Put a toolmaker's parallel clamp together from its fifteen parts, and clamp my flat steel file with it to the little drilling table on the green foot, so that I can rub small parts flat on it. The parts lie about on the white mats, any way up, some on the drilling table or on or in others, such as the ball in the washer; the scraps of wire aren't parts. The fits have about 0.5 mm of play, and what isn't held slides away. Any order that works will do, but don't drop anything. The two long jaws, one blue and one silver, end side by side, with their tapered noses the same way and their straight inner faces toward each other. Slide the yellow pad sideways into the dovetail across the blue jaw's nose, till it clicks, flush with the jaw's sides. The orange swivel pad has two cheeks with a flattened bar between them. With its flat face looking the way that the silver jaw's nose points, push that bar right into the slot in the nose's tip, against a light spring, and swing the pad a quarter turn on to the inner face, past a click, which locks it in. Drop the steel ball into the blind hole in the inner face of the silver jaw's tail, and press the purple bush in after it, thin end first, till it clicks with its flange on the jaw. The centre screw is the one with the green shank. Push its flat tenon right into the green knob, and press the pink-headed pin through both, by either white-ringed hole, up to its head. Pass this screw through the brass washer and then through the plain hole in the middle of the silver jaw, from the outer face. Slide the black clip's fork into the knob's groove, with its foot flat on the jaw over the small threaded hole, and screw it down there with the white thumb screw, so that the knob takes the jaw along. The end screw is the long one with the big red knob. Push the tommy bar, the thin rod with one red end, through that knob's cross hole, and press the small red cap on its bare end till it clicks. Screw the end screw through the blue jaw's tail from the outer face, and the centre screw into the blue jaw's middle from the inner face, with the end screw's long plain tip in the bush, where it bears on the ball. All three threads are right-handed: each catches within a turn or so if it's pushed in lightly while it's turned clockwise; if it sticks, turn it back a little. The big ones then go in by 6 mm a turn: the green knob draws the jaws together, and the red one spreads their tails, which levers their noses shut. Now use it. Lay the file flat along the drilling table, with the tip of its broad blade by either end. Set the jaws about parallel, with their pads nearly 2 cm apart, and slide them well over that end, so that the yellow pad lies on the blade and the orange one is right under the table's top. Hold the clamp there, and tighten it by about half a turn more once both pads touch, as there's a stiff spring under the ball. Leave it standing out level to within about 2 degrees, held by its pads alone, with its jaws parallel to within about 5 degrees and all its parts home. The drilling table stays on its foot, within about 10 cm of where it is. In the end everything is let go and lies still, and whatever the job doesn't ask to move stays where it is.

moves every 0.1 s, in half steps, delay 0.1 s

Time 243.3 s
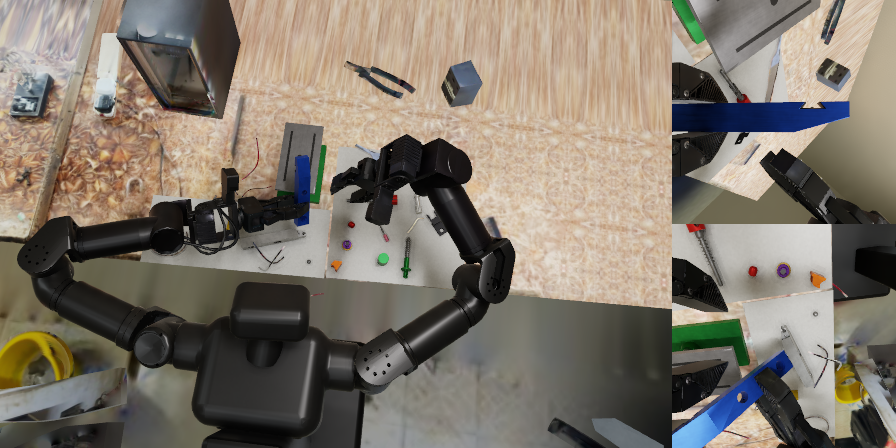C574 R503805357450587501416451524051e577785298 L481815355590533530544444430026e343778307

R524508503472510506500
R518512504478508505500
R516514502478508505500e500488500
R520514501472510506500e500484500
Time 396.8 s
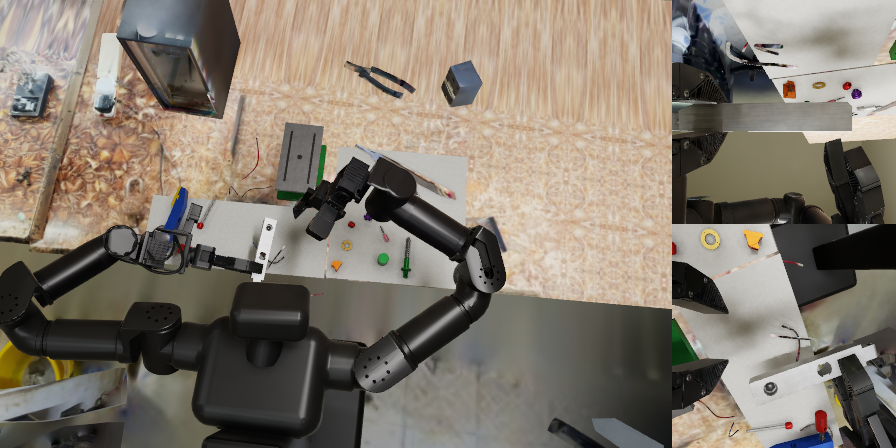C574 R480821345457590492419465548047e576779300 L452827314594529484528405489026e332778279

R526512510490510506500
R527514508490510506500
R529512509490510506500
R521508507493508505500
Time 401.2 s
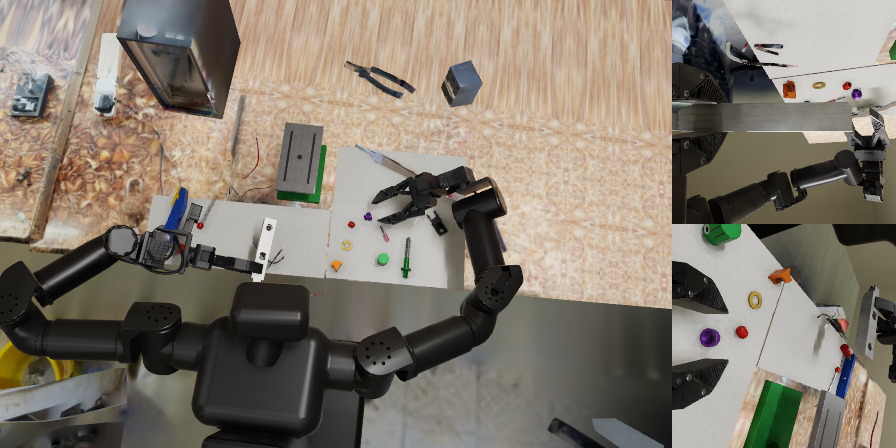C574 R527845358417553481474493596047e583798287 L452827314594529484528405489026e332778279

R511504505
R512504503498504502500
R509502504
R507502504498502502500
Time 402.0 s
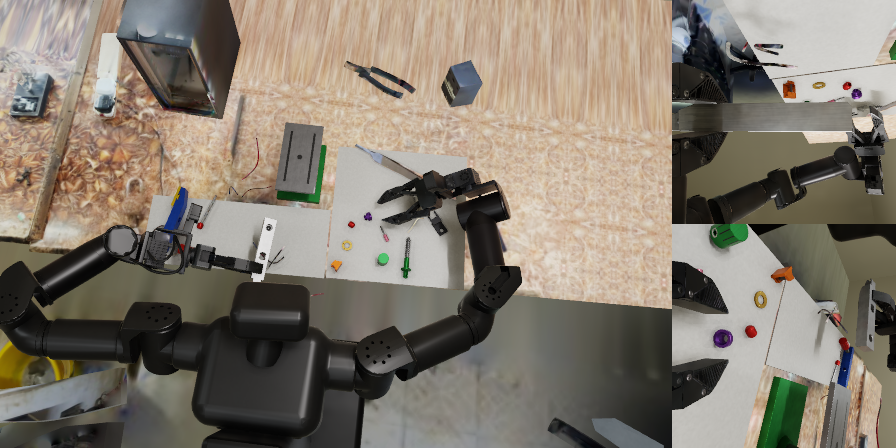C574 R531847359415550483478497598047e582799288 L452827314594529484528405489026e332778279

R509500504e499490506
R511502505498502500500
R509500504498502502500
R507500504498502502500
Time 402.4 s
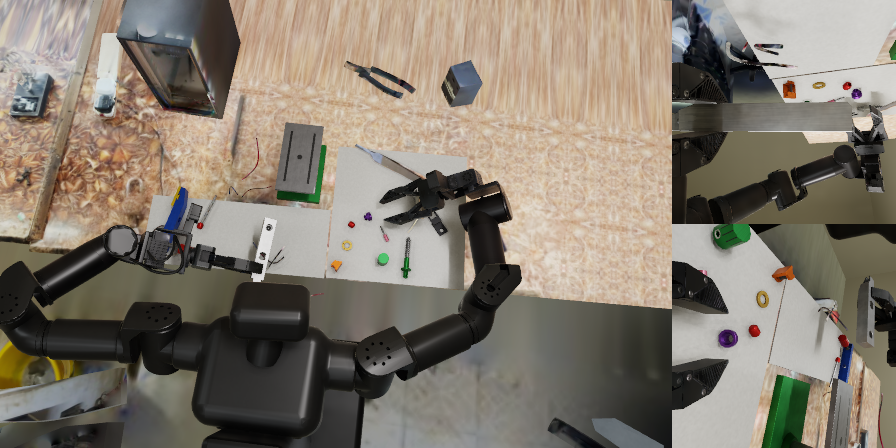C574 R532848359414548483480499598047e582799289 L452827314594529484528405489026e332778279

R509502504498504502500
R505502503
hold
hold
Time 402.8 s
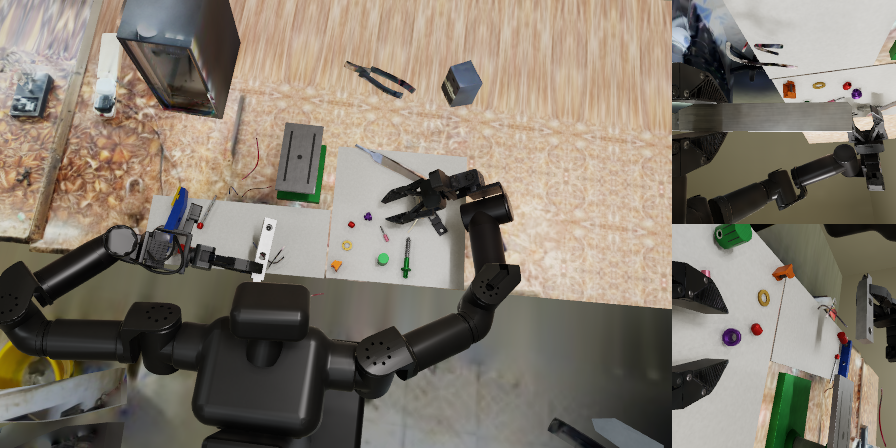C574 R533848360413547484482500598047e581799289 L452827314594529484528405489026e332778279

hold
hold
R492502498500498500488
R484506496500498502488
R481510496500498502490
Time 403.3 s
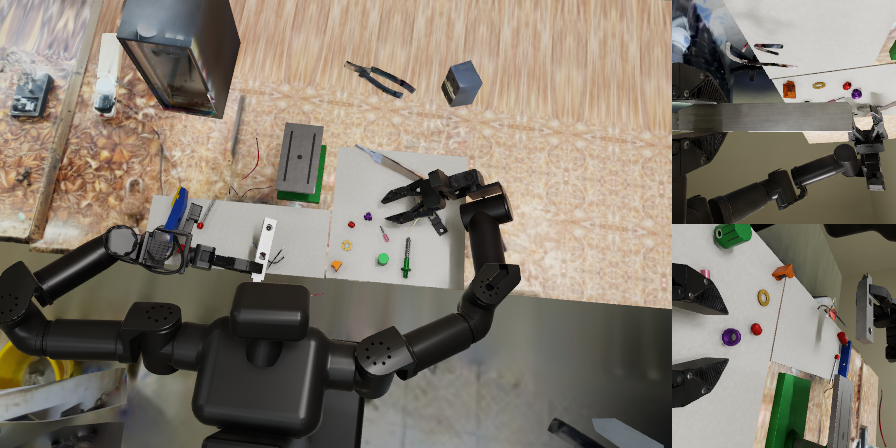C574 R532848360413547484481500598042e581799289 L452827314594529484528405489026e332778279

R482510496
R484510496
R484508496500496500500
R486508497
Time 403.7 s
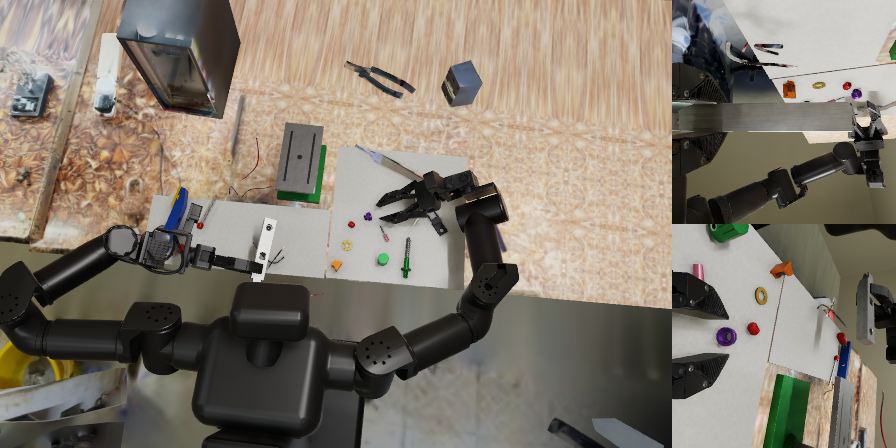C574 R529850359413546483481500598035e581800289 L452827314594529484528405489026e332778279

R488508497
R490508498
R490506498
R493504496
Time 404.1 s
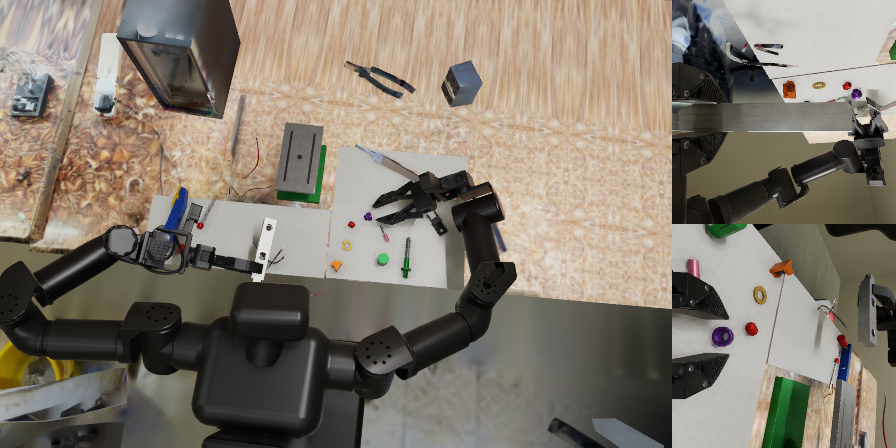C574 R527851359413546482480500598035e580801290 L452827314594529484528405489026e332778279

R493504496
R493506496
R495506497
R495506497
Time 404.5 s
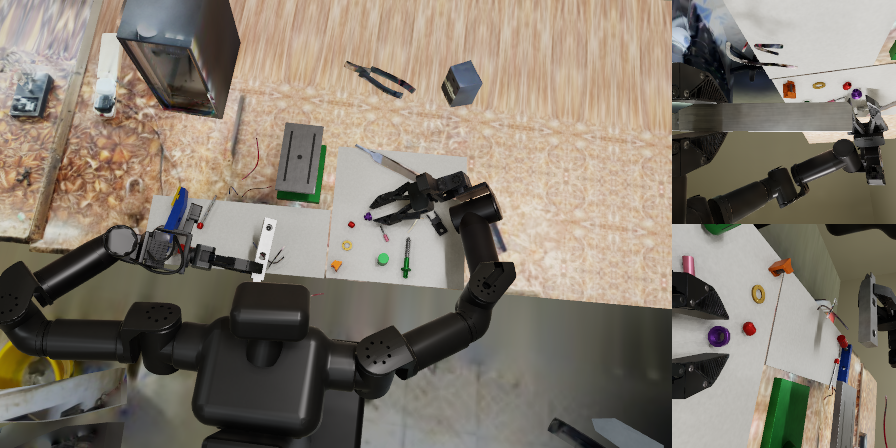C574 R525852358413546482479500598035e580801290 L452827314594529484528405489026e332778279

R496504499e499492506
R497504497e499492506
R496502499
R494502499
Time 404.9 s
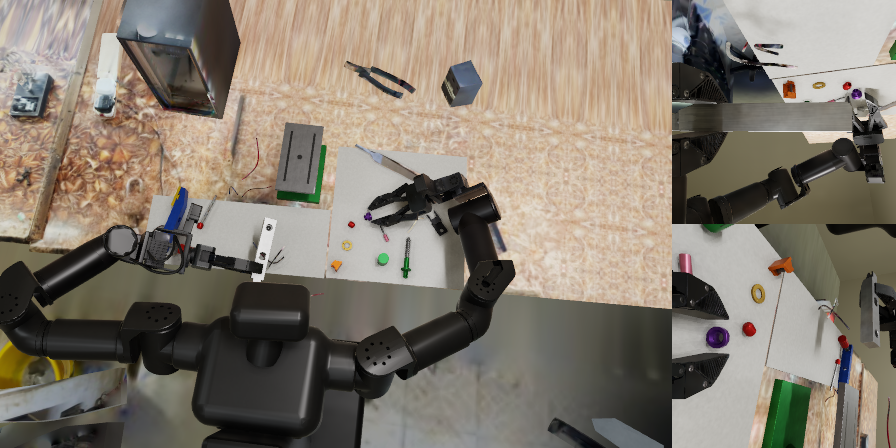C574 R524853358413546481479501598035e580800290 L452827314594529484528405489026e332778279

R494502499
hold
hold
hold
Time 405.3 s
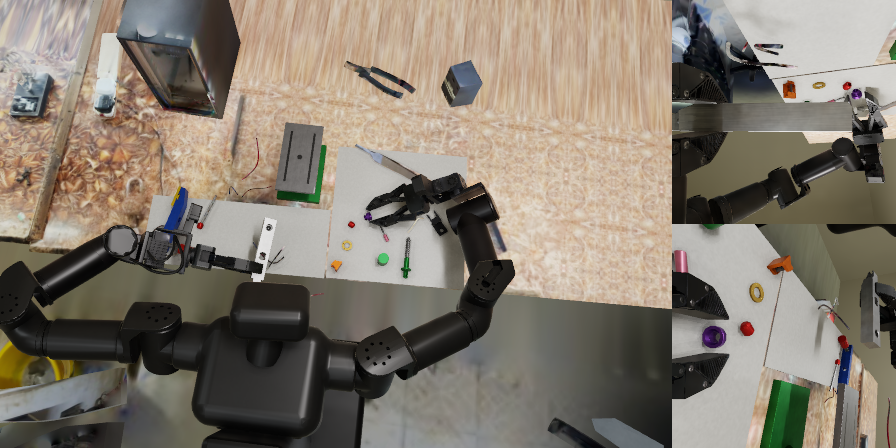C574 R523854358413546481479500598035e580800290 L452827314594529484528405489026e332778279

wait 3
R500502500
R500504500
R500506500
R500506500
R498508500
R498508500
R498508500
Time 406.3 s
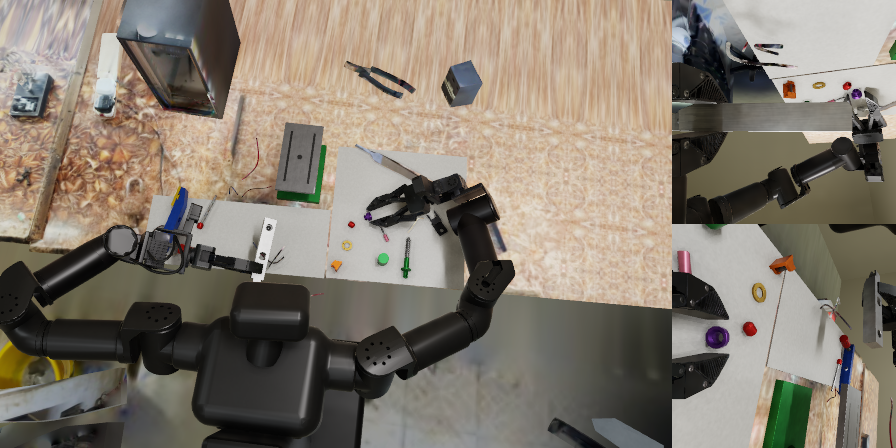C574 R523855358413547482479500598035e580800290 L452827314594529484528405489026e332778279

R498508500
R498508500
R500500500
hold
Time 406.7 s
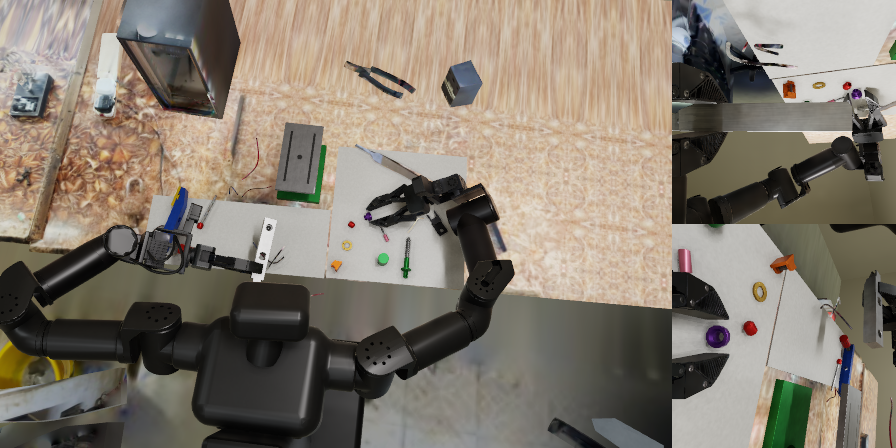C574 R523855358413546482479500598035e580801290 L452827314594529484528405489026e332778279

R500498500
hold
hold
hold
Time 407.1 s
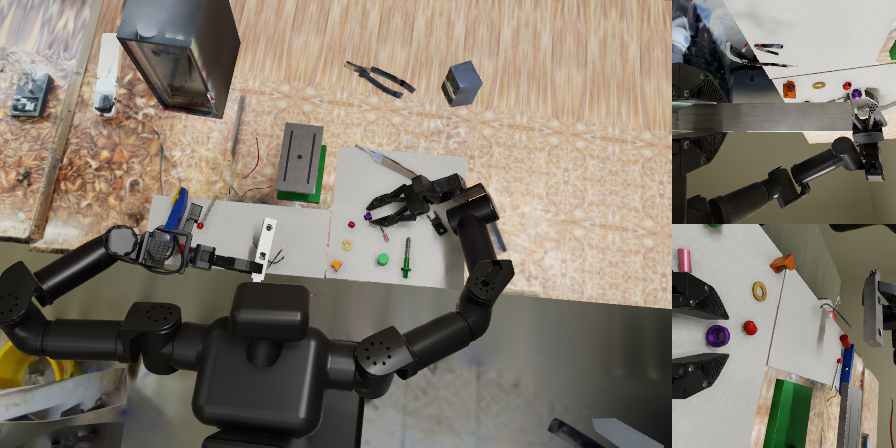C574 R523855358413546482480500598035e580801290 L452827314594529484528405489026e332778279

hold
R498496498502498502500
R498492498
R498494502502498502465
R500498500500498500465
R498498502500500500475
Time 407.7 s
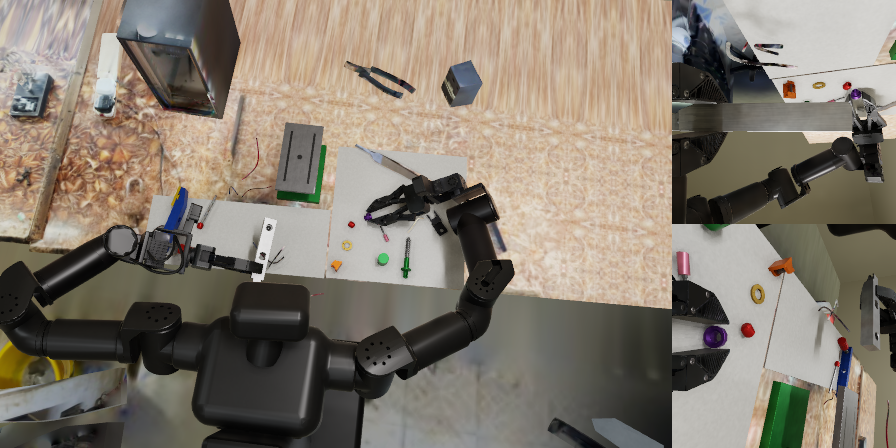C574 R523854357413546481478499598024e580801290 L452827314594529484528405489026e332778279

R498500502500500500477
R500500502500500500477
R500500502500500500477
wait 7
R500488500
R500476500
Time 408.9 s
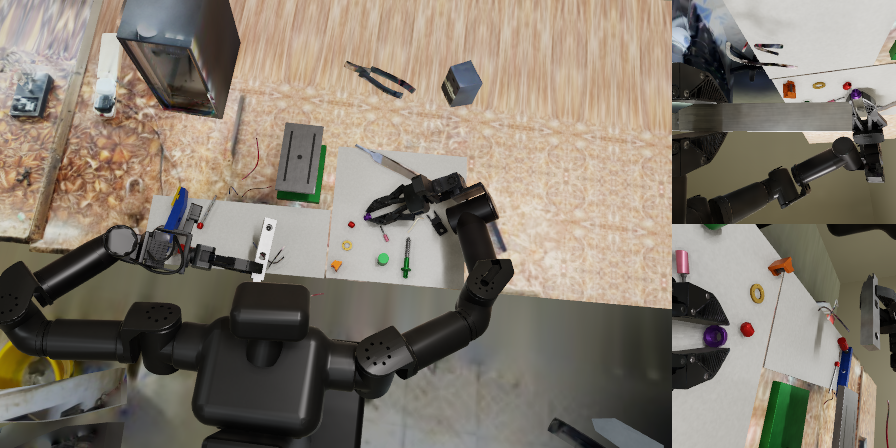C574 R523853358413546480478500598023e580800290 L452827314594529484528405489026e332778279

R500468500
R502466500
R500466500
R500468500
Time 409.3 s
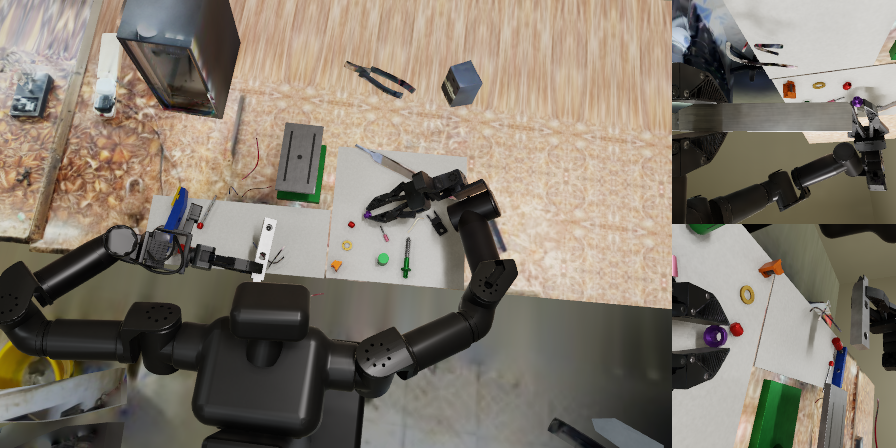C574 R523848358413546480478500597023e581798289 L452827314594529484528405489026e332778279

R500468498
R502472498
R496474499504498499490
R490472498507494497490
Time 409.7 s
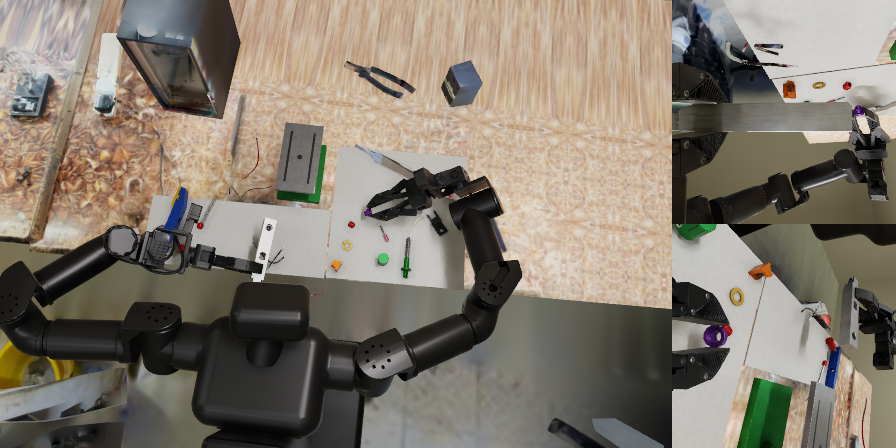C574 R522842357414546480477500597023e583795288 L452827314594529484528405489026e332778279

R488470497507492495490
R488472497507492495490
R488472497509492496490
R491474496507492495490
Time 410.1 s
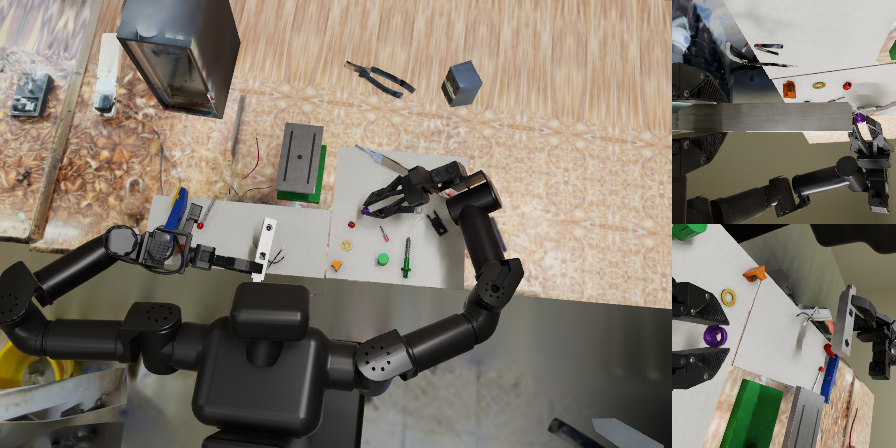C574 R520837357416550478472496596023e583793288 L452827314594529484528405489026e332778279

R489474495507492495490
R486474497510492494490
R484474496512490494490
R484472496512490494490
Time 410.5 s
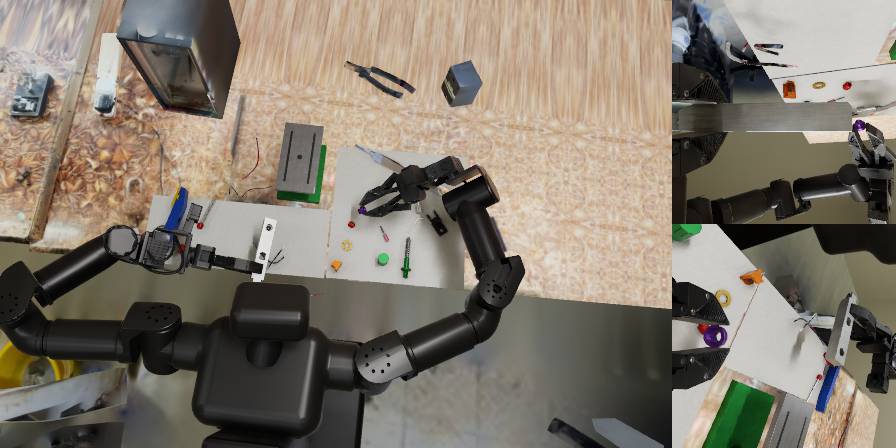C574 R517833356420554476466491594023e583790289 L452827314594529484528405489026e332778279

R485476494512490494490
R485474494512490494490
R485474494512490492490
R483472494514488493490
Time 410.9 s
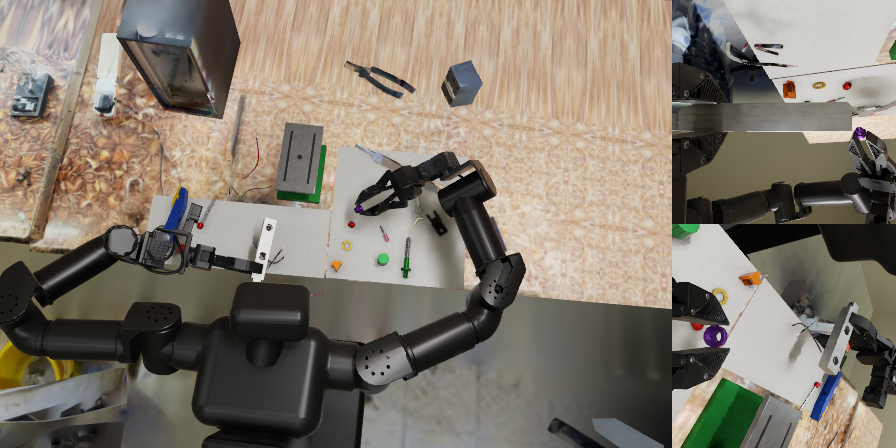C574 R515828355424560475459486590023e583787289 L452827314594529484528405489026e332778279

R483472494514488493490
R488482497509492496490
R486482497509492496490
R485482494514490493490
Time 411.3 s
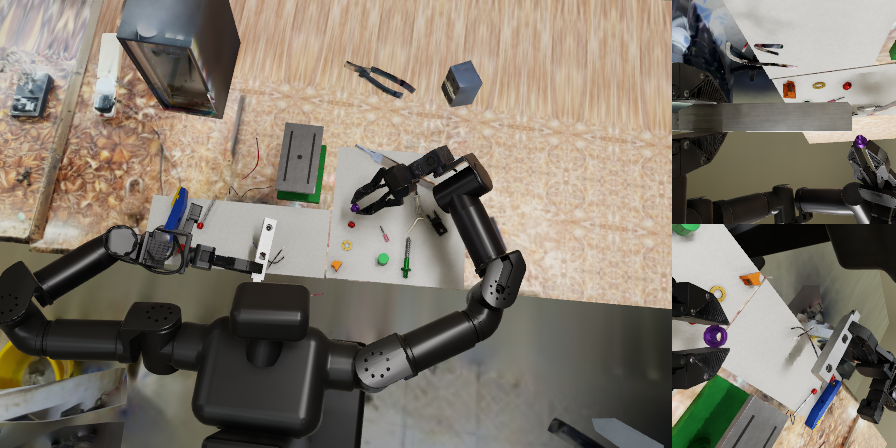C574 R512824355428565475453481586023e583785290 L452827314594529484528405489026e332778279

R481474492516486491490
R485478494514490493490
R485478494516490493490
R485476494518488492490
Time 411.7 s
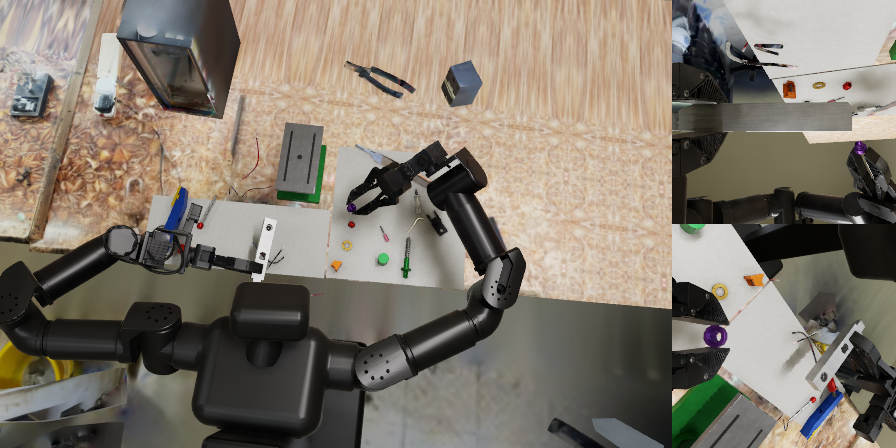C574 R509820353434571477445476580023e583782291 L452827314594529484528405489026e332778279

R485474494521486490490
R483474494521486488490e500472502
R479474493523486489490e500470500
R485480494520488492490
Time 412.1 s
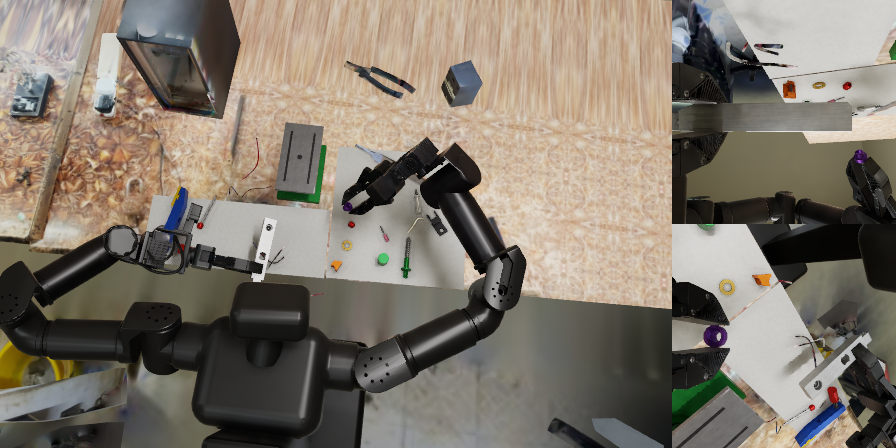C574 R506816353442579482436469571023e583778291 L452827314594529484528405489026e332778279

R485482493521488490490
R483480494525486487490
R487480495518488492490
R487482495520488492490
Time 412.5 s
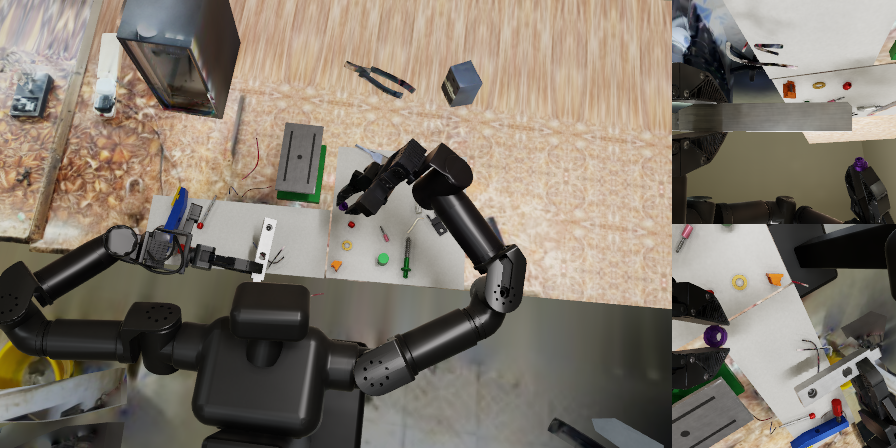C574 R504812352449585489428464560023e583775291 L452827314594529484528405489026e332778279

R485484494527486488490
R481478492533484489490
R483480492533484489490
R487486493525488491490 L509500504503496505490
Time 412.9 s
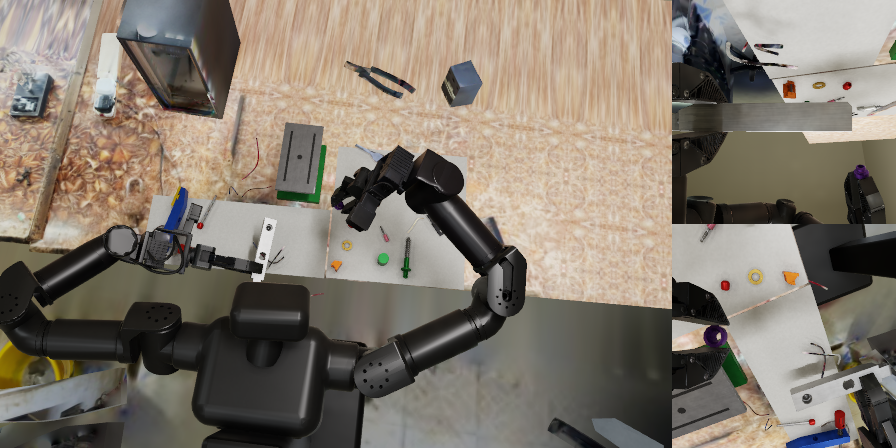C574 R501809351457590502420460545023e583772290 L452827314594529484528405489026e332778279

R489490493516492493490 L520502511506492510490
R493492496513494495490 L526498512508492510490
R493492496513494495490 L528498513508492510490
R495494497513494497490 L527496508508492508490
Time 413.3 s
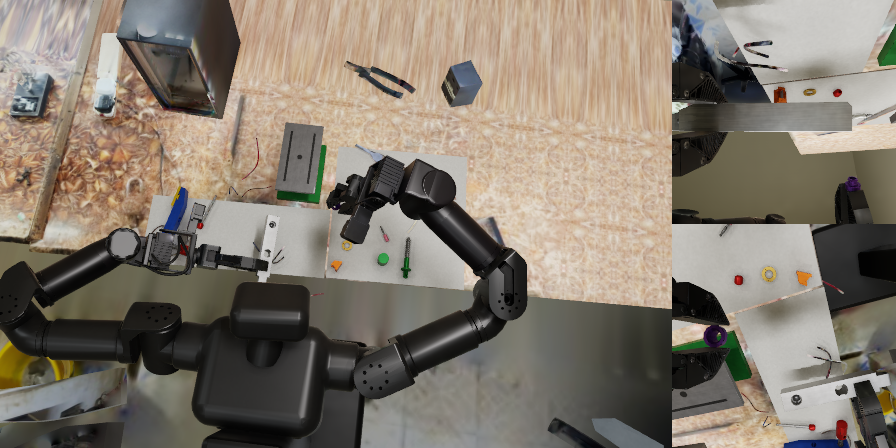C574 R499807350461592511415460535023e583770289 L455828316593536491535407487026e332777279

R495494497513494497490 L525496508509496506490
R495496497511494496490 L524498510509498506490
R493494496511494498490 L528496513509498506490
R495496497511496498490 L531496509508500508490
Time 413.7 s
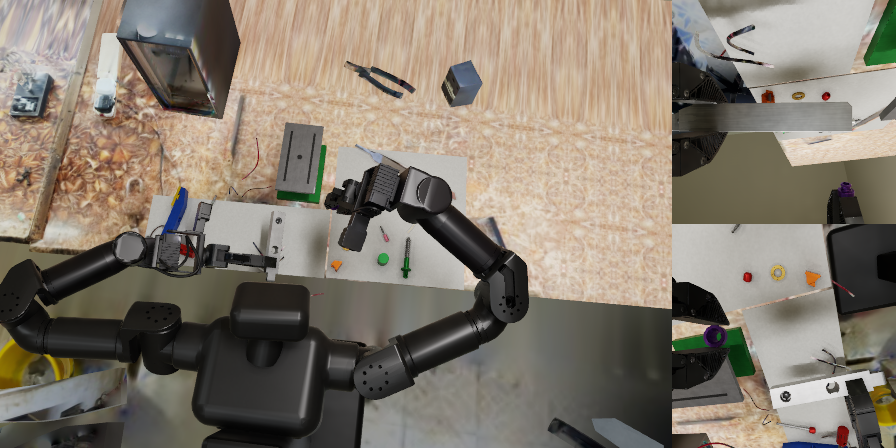C574 R498806350463591517413460528023e584769288 L460828319591542496541410483026e332779281

R495496497511496496490 L530494511510500509490
R495496497511496496490 L530494511511500507490
R495496497507496497490 L523494507507500504490
R497496497506496499490 L523494507506502499490
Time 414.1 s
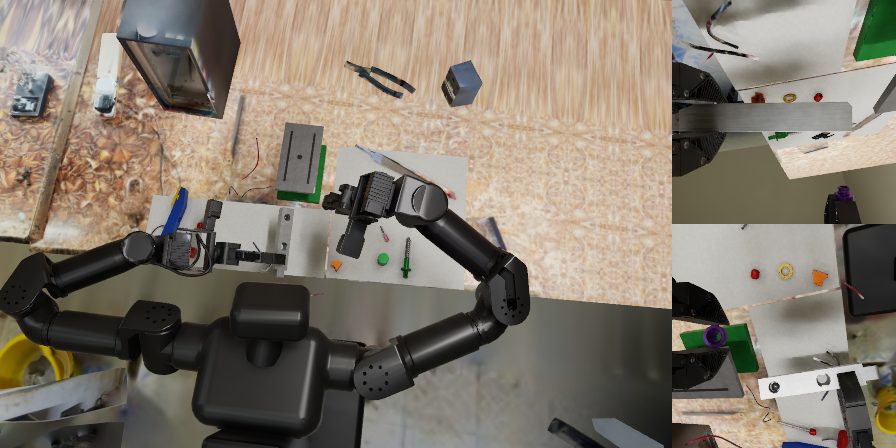C574 R497806349465591523411460522023e584769287 L466828321588548500546414479026e334784286

R497498497509496498490 L526496512506504499490
R495498495509496498490 L527498515506504499490
R495496495509496498490 L529496517509504498490
R497496497509496498490 L527496515508504500490
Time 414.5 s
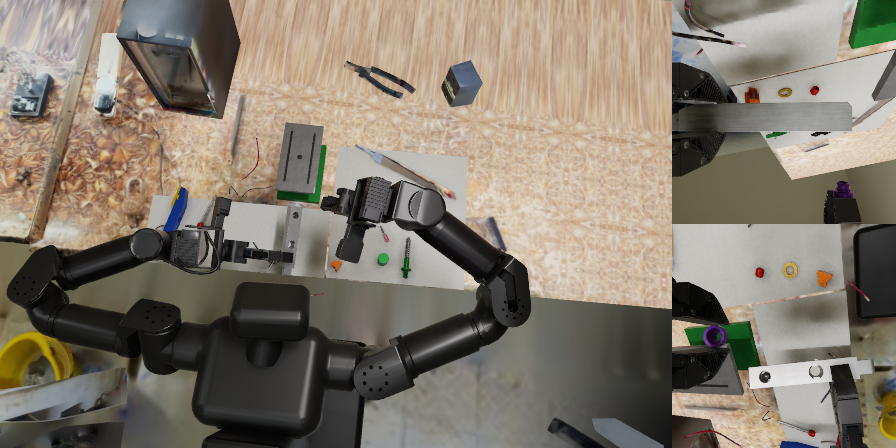C574 R496805349466590526410460518023e584769286 L470828322588548499546415474026e336789292

R495498497509496498490 L527496515506504499490
R495498497509498498490 L525496514507502497490
R497498497507498497490 L522498513506502499490
R498498498 L516500510
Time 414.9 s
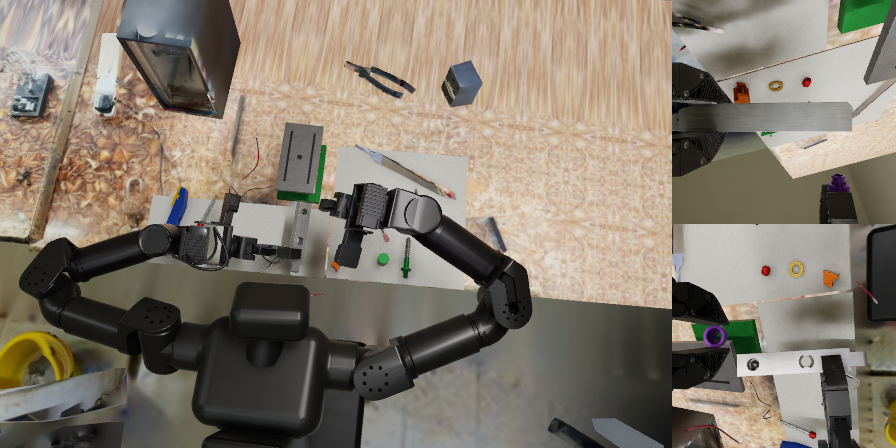C574 R495805349467589531409461514023e585768286 L475828325588547499545416469026e339795298

R496502499504498499490 L516498510503502497490
R494506501 L515500507501502494490
R494508499504498501490 L515500507501502494490
R496508499e502514502 L513502505501502494490
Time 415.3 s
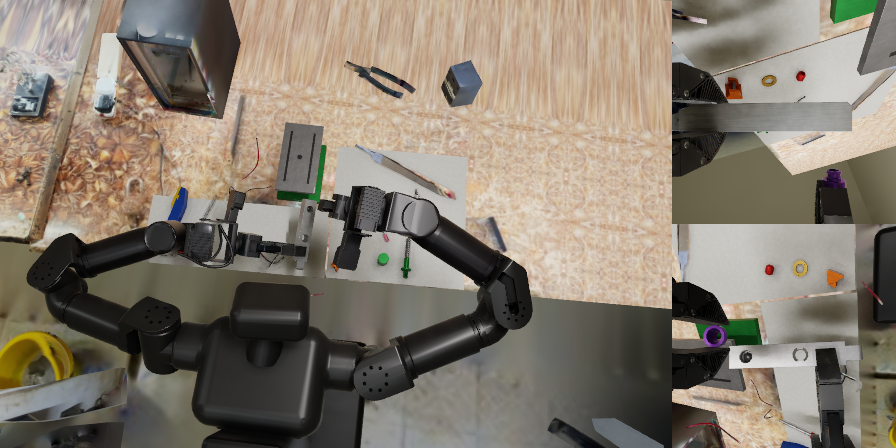C574 R494805349467588533408462511023e585769286 L479828326589545499542416467026e341797301

R496510499502498498490e501512504 L513500505501502494490
R496508499 L511502505
R494508499 L509502504501502496490
R494508499502498500490 L507502504e507518504
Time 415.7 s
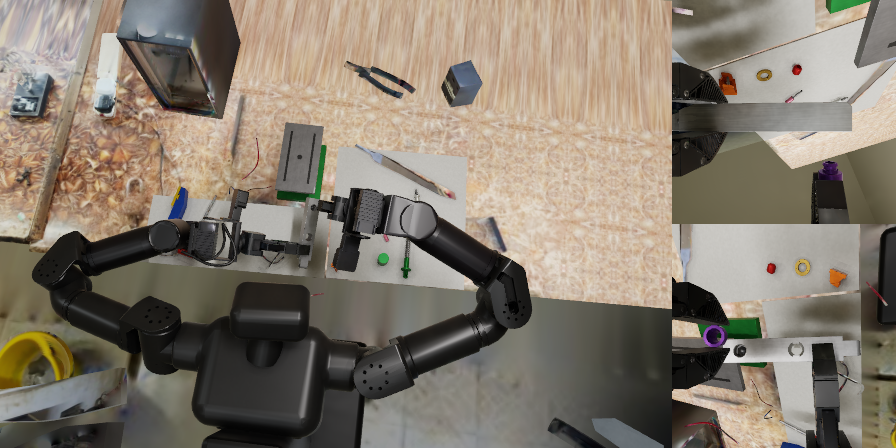C574 R494806349468588535408462510023e585770286 L481828327591542498539414466026e342800302

R494508499 L507502506500502498490e507518504
R497508497 L509500504499502496490
R498508500500498500490 L509500506
R496508499 L507500504501500496490
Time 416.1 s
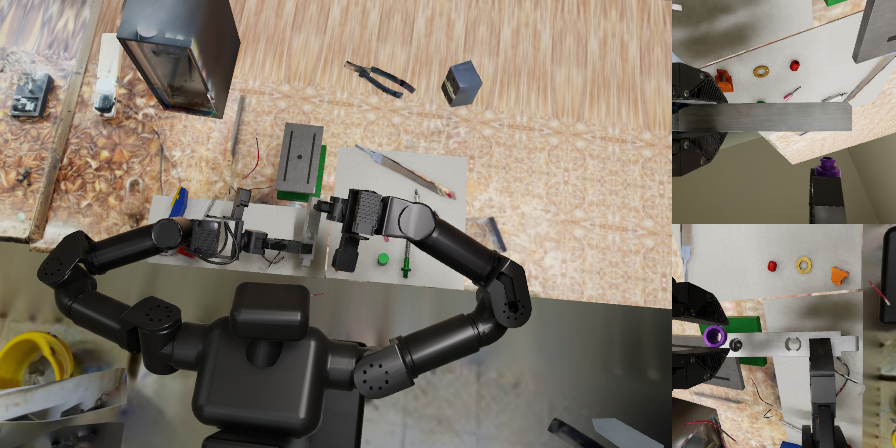C574 R493807349467587536408462508023e585770286 L483828328592540497536414465026e344802303

R496508499502500498490 L507500504
R496508499 L507502506501500496490
R495508497 L509502506
R496508499500498500490 L507502506500502498490
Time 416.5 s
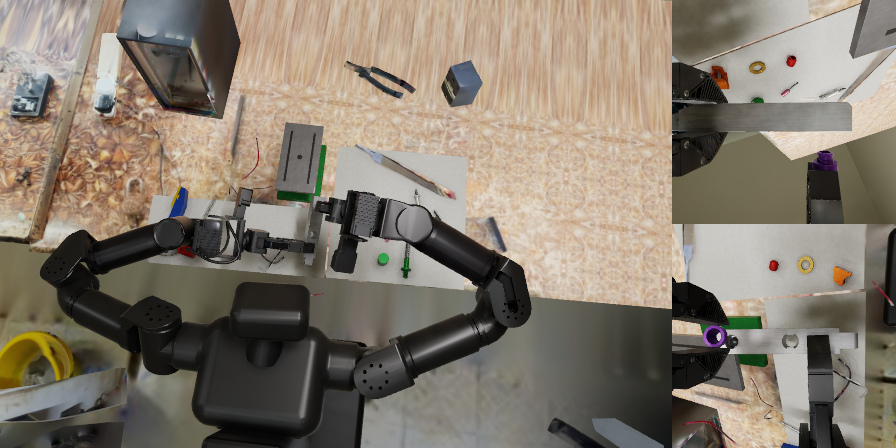C574 R493808350468587537408463508023e585770286 L484828329593538497534413464026e344804304

R496508499 L507500506501502496490
R497508497 L505500505
R497506497
R497504497
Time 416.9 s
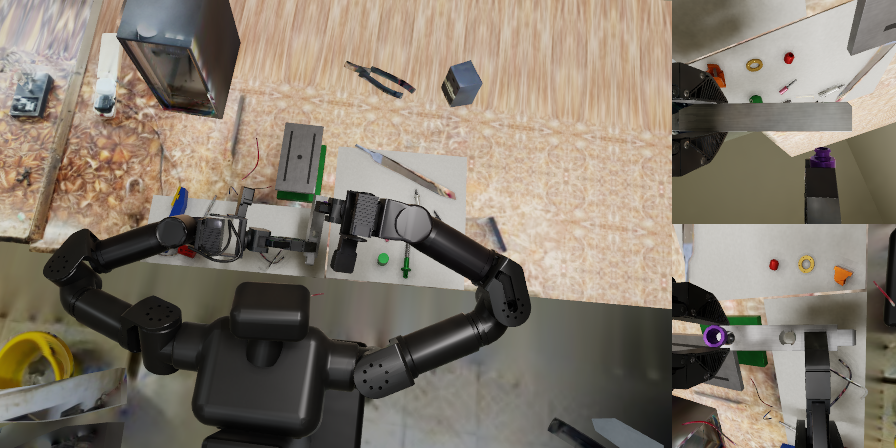C574 R492809350468587537407463507023e584770287 L485828329593536496532412464026e345805305

R498504498
R498504498
R498504498
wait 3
R498506502
R497506503
R497506503
R499506504
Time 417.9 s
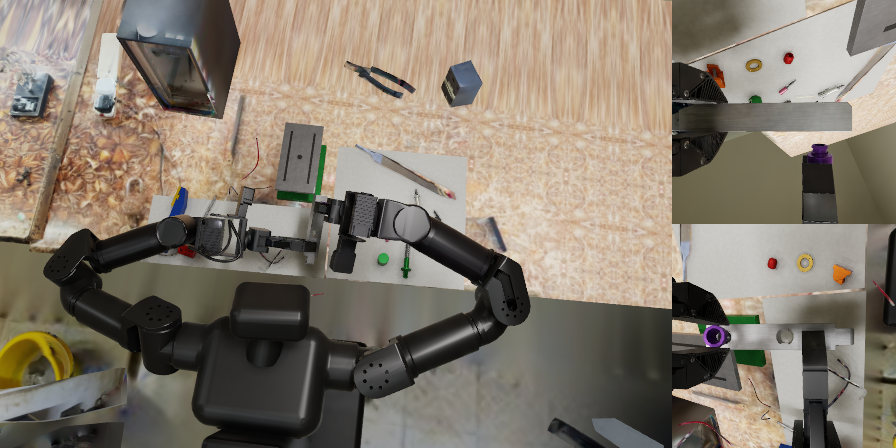C574 R492810350468587537407463507023e584771287 L485828329593536496532412464026e345805305

R499506506
R499506506
R497506503
R497508503
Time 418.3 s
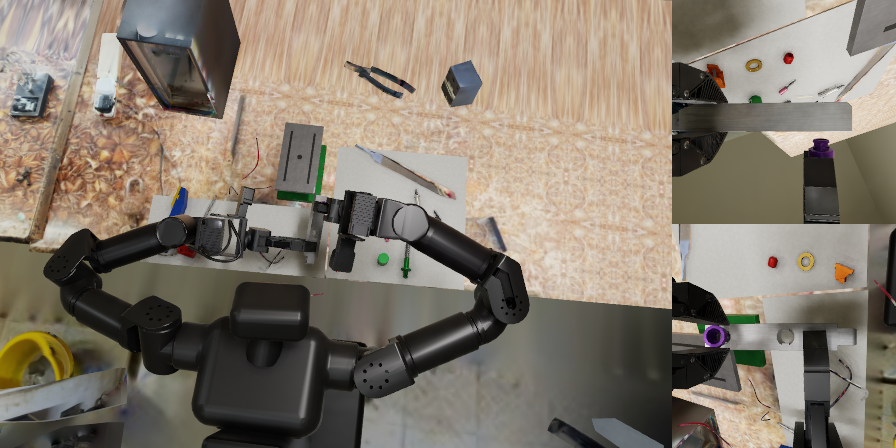C574 R491811351468587537407463507023e584771288 L485828329593536496532412464026e345805305

R497508503
R498506502
hold
hold
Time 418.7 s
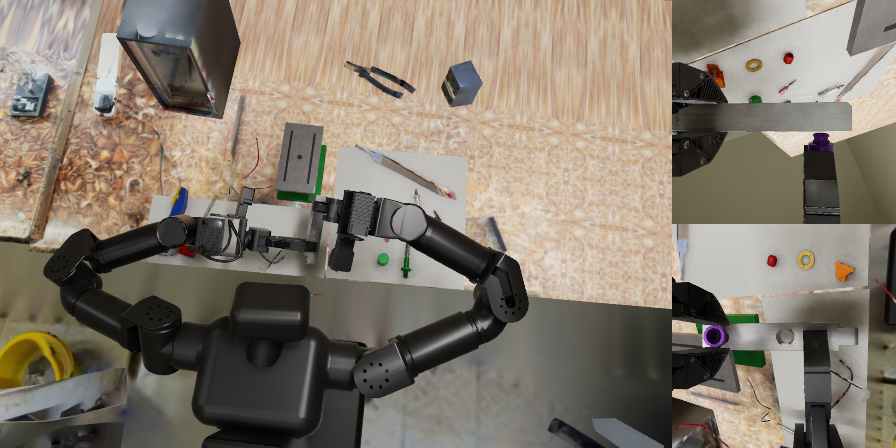C574 R491812351468587537407463507023e584771288 L485828329593536496532412464026e345805305

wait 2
R500500502
R501500504
R501502504
R499504504
R497506503
R497506503
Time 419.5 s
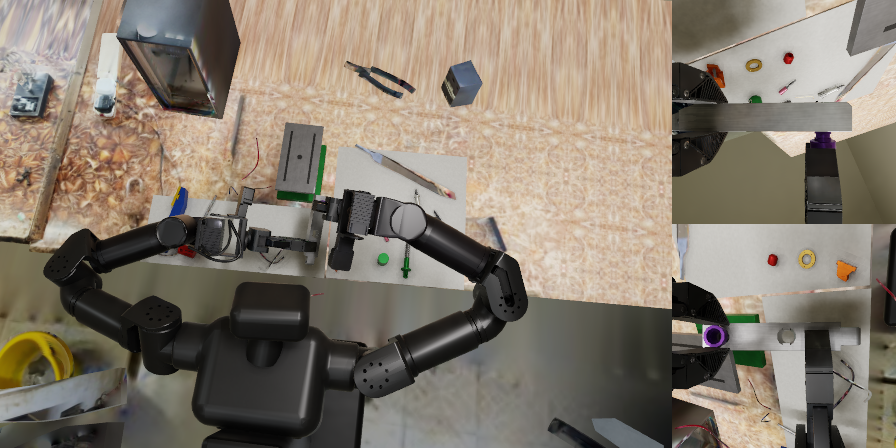C574 R491812352468587537407463507023e584772288 L485828329593536496532412464026e345805305

R500506502
R499506504
R499506504
R497506503
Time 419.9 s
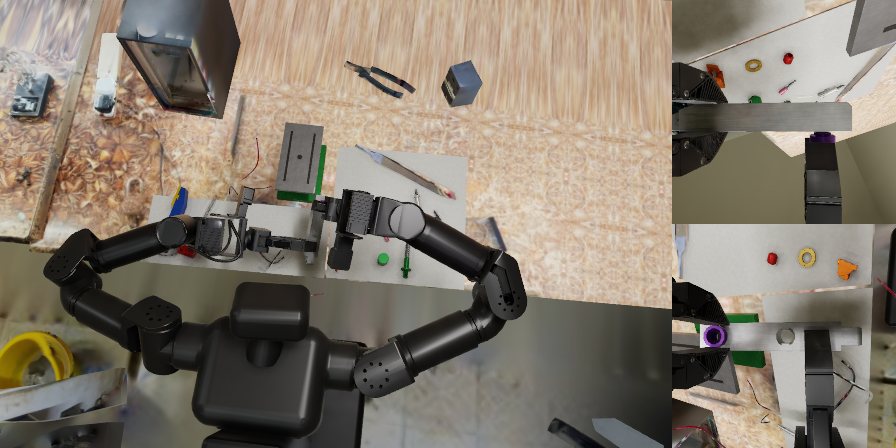C574 R490814352468587537407463507023e583772289 L485828330593536496532412464026e345805305

R497506503
R498506502
R498506502
R497506503
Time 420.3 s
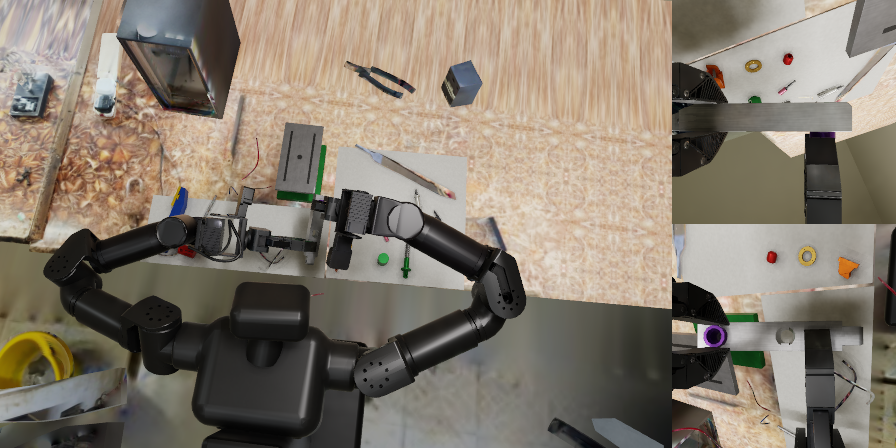C574 R490815353468587537407463507023e583772289 L485828330593536496532413464026e345805305

R500500500
R500500500 L503496497
L503496497
L503496497
R500500500500500500514 L501496496
R500500500500500500509 L501496496
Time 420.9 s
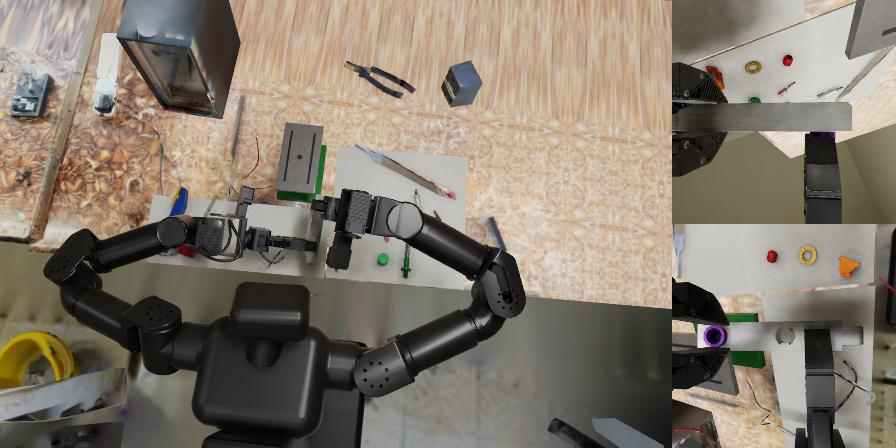C574 R490815353468587537407463507023e583772290 L485828330593536496533413464026e345805305

R500500500500500500507
L499502506
L499502506
L499502506
L499502506
L499502506
L499502504
